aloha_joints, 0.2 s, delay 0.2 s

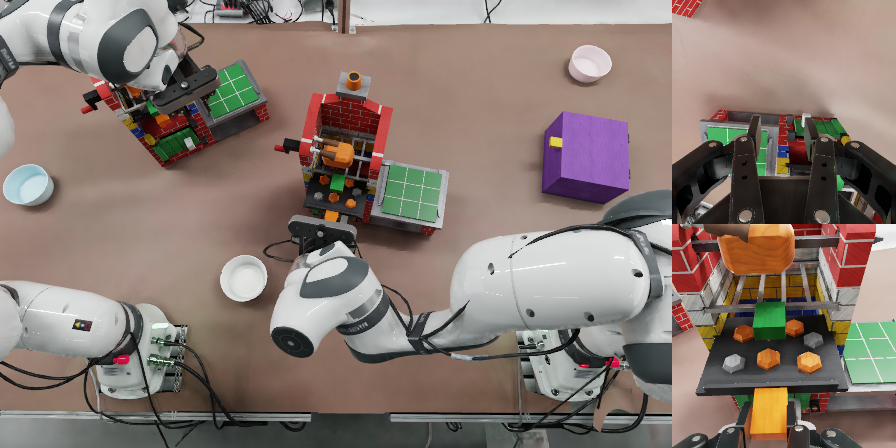R joints 85 21 1 -109 -54 109 126, 224 45 222, 76 -15 -63, -19 -98 1, 29. L joints -10 -13 -13 -127 -3 114 124, 444 337 321, 0 0 -100, -56 83 0, 41. Camera -68 31 1063, 32 0 -95, 1 -100 0
[-0.181, -0.226, -0.228, -2.221, -0.045, 1.995, 2.167, 0.46, 1.486, 0.359, 0.016, -1.910, -0.951, 1.908, 2.202, 0.33]

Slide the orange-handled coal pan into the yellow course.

[-0.181, -0.226, -0.228, -2.221, -0.045, 1.995, 2.167, 0.47, 1.430, 0.344, -0.003, -1.935, -0.975, 1.968, 2.171, 0.00]
